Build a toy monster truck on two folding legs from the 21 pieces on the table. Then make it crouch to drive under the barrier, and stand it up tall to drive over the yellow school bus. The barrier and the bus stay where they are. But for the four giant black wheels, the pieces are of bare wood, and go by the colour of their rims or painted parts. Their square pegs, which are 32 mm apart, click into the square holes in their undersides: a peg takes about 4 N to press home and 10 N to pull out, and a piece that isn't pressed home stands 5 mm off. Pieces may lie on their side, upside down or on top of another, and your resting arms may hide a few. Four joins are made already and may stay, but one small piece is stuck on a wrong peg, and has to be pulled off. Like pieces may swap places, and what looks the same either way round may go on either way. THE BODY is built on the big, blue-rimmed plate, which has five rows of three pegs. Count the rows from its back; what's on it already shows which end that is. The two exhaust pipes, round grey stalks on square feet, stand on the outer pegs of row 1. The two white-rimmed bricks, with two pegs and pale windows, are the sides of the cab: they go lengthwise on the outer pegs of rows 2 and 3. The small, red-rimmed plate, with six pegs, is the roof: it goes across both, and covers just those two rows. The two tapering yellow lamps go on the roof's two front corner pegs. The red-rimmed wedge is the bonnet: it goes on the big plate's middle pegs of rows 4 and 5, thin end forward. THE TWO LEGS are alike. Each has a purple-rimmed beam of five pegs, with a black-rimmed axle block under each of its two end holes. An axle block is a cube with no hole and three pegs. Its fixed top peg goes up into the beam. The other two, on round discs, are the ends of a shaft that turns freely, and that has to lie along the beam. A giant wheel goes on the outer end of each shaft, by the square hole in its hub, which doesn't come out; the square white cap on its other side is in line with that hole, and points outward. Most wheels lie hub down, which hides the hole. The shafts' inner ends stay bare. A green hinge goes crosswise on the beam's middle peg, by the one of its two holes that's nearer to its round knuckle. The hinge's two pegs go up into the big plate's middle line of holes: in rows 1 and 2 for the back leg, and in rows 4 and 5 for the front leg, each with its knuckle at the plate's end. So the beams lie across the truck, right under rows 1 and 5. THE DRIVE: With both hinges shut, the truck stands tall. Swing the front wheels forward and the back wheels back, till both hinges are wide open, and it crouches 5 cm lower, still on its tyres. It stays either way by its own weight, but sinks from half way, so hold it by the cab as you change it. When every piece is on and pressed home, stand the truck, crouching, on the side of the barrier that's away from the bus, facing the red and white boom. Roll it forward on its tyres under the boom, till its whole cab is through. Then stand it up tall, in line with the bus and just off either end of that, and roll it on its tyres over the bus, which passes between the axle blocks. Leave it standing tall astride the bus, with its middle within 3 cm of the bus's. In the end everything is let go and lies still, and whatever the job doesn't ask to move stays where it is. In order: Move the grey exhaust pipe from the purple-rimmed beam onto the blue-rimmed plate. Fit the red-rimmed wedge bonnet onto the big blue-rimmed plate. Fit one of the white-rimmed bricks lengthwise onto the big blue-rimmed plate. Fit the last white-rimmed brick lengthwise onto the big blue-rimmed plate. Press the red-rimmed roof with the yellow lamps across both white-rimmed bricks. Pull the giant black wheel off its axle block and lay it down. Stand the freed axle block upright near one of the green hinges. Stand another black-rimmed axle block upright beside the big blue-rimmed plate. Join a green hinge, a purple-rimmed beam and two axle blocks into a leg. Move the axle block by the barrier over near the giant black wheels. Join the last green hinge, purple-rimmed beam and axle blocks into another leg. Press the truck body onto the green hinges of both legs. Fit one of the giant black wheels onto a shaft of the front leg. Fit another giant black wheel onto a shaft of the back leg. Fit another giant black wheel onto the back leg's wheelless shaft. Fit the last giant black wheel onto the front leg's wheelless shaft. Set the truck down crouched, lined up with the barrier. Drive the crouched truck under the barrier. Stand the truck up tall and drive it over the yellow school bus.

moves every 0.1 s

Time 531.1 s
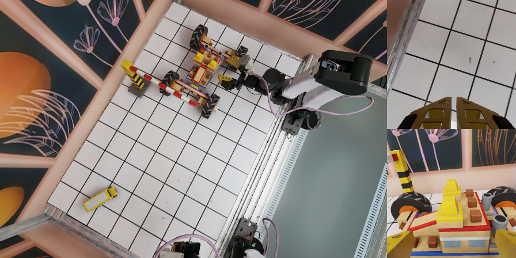C579 R532695347411500546546506589075 L488689190444582514521498598000

R496522506499502492500
R497523505498502491500
R497524505498502490500
R497524505498502490500
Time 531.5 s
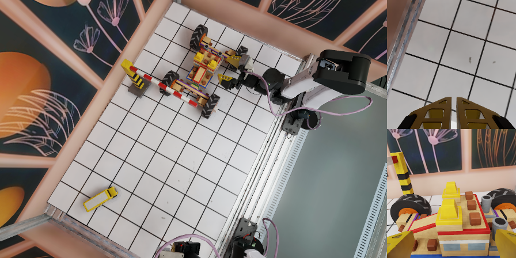C579 R531695348411500546546506589075 L488689190444582514521498598000

R498524504498502490500
R499522503498502491500
R501516502498501493500
R501510502499501496500
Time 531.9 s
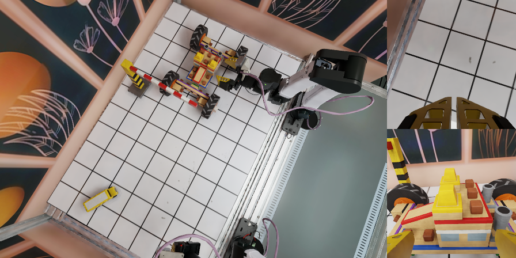C579 R531699348412507546547504588075 L488689190444582514521498598000

R501505501
hold
hold
hold
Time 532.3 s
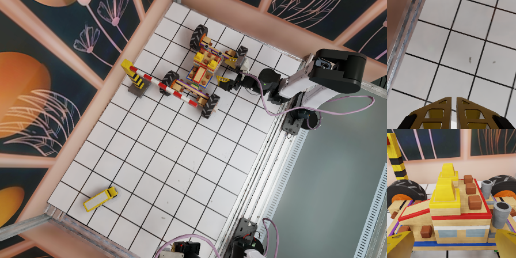C579 R531700348412508547547503588075 L488689190444582514521498598000

hold
hold
R495502504501500499500
R490504509501500497500
R487503512501500497500
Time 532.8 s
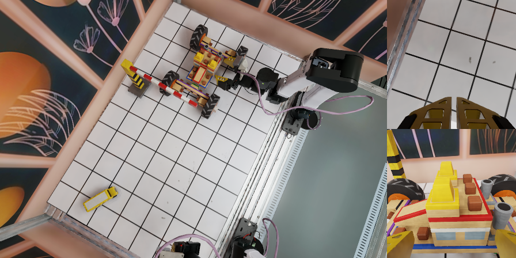C579 R529701350413509548548502587075 L488689190444582514521498598000

R487502512501500498500
R490503508
R491504505
R494502501
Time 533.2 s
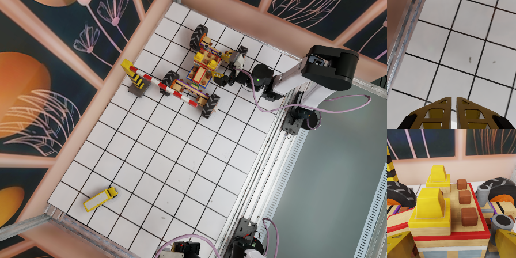C579 R527701353414509550550501586075 L488689190444582514521498598000

R496501499
R497501499
R498502498
R498502498
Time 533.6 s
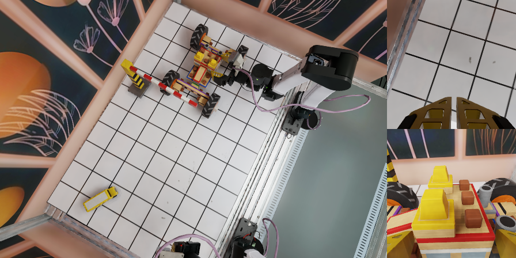C579 R526701354414509550550501586075 L488689190444582514521498598000

R498502498
R498501498
R498500498
R499500498
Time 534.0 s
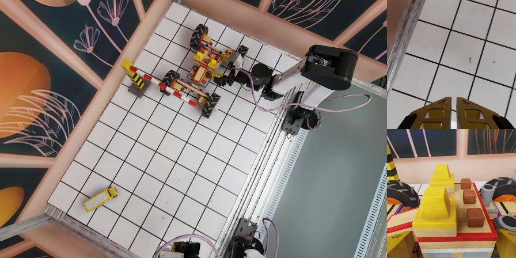C579 R526702354413510549549501587075 L488689190444582514521498598000

hold
hold
R500500500500501500475
R500500500500501500475
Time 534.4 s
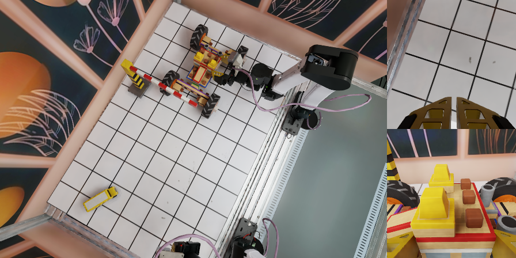C579 R526702354413510548549501587063 L488689190444582514521498598000

R500500499500501500487
R501500501500501500488
R501500501500501500488
R501500501500501500488
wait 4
R498501496499503500490
R496502493499505500490
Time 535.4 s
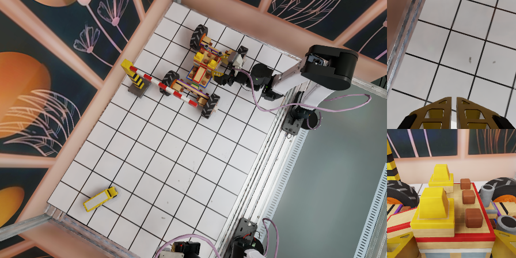C579 R525702353413510549549501587063 L488689190444582514521498598000

R490502483499506500490
R487502477499506499490
R484502473499506499490
R484503472499506499490
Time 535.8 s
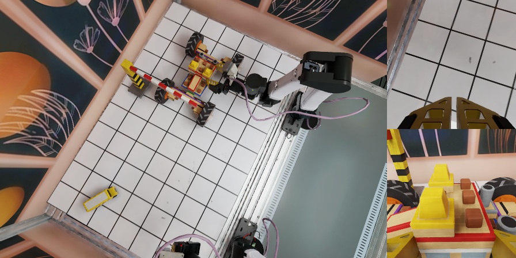C579 R520702343413510549549501587063 L488689190444582514521498598000

R483503471499505499490
R483503471499505499490
R483503470499505499490
R483503470500505499490
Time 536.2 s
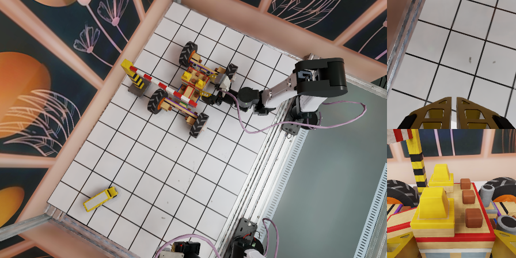C579 R513702331413510549549501587063 L488689190444582514521498598000

R483503469500504499490
R483503469500504499490
R483503469500504499490
R482503468500504498490
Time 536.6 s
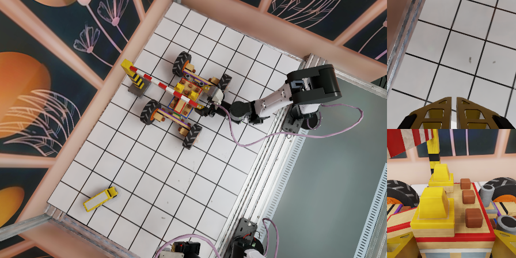C579 R506702319413510549549501587063 L488689190444582514521498598000

R482502467500504498490
R482503467500503498490
R483502467501503499490
R483502467501503499490
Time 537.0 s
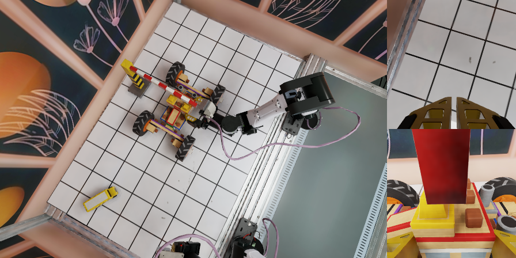C579 R499702307413510549549501587063 L488689190444582514521498598000

R482502466501503498490
R482502465501503498490
R482502465501502498490
R482502465501502498490
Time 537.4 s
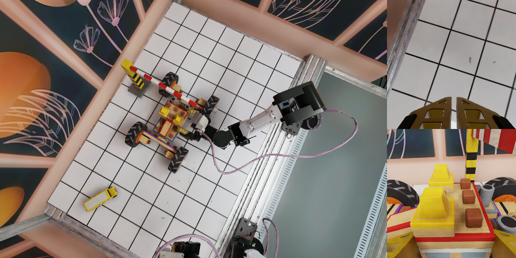C579 R492702295413510549549501587063 L488689190444582514521498598000

R482501465
R482501464
R483500466
R484500468501501499490
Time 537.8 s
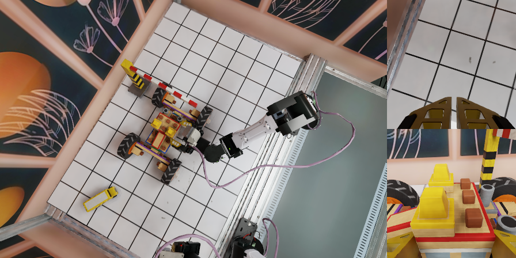C579 R485702283413511549549500587063 L488689190444582514521498598000

R487500472
R489499475
R491497479500500501490
R492495481500499502490
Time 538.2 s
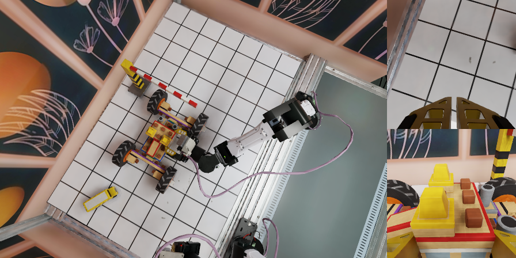C579 R481702276413510549549500587063 L488689190444582514521498598000

R495495486
R497495490
R498495492
R499495493
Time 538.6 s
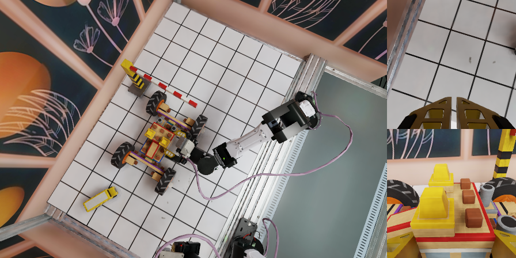C579 R480702275413510549549500587063 L488689190444582514521498598000

R499495493
R499495493
R499495493
R499495495
R500495496
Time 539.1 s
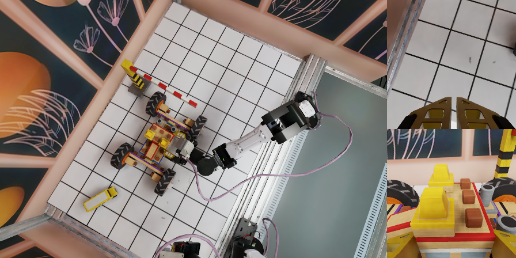C579 R480702274413510549549500587063 L488689190444582514521498598000

R500496497
R500496497
R500496498
R499496499
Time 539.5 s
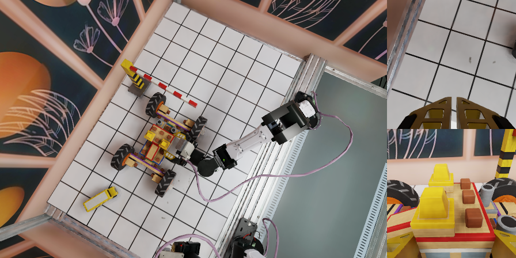C579 R480702273413510548548500588063 L488689190444582514521498598000

R499496501
R499496501
R499496501
R499496501
R499496501
R499497501
R499497501
R499497501
R499497501
R499497501
R499497501
R499497501
R500497502499500501514
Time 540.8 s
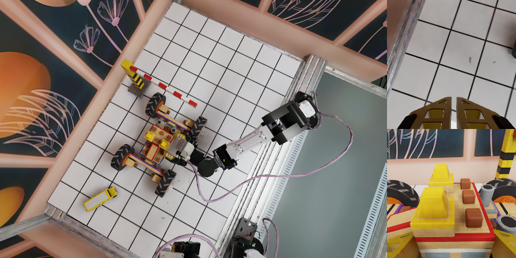C579 R480701273413510548548500588063 L488689190444582514521498598000

R500497502500501501513
R500498502500501500510
R503508504502501496500
R520516500504502492500 L488492510500499503540
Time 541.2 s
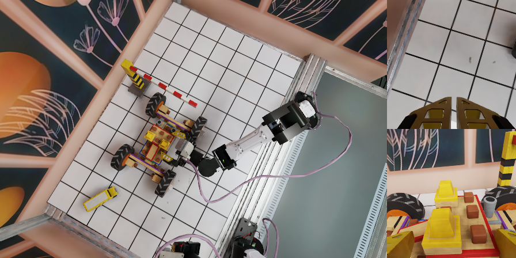C579 R479697272412506548548505587075 L488689190444582514521498598007

R537518495505504490500 L475485520499499505540
R543499490507503486500 L463478541500502506540
R541474487507501486500 L455469556501503509540
R531450506506500485500 L457468569503504511538
